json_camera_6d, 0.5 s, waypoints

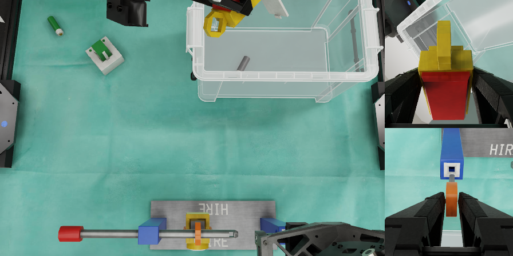R 150 155 444, 1 18 98, -100 1 0, 9. L 56 -177 465, 63 36 69, -56 -40 72, 44. Camera 687, -1 -19 -98
{"right": {"position": [0.150, 0.155, 0.444], "rotation": [0.007, 0.984, -0.175, -1.000, 0.008, 0.004], "gripper": 0.009}, "left": {"position": [0.056, -0.177, 0.465], "rotation": [-0.539, 0.841, 0.049, -0.563, -0.403, 0.722], "gripper": 0.044}}

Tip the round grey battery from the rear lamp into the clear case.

{"right": {"position": [0.150, 0.155, 0.444], "rotation": [0.007, 0.985, -0.175, -1.000, 0.008, 0.005], "gripper": 0.000}, "left": {"position": [0.061, -0.179, 0.467], "rotation": [-0.527, 0.849, 0.051, -0.584, -0.404, 0.704], "gripper": 0.032}}
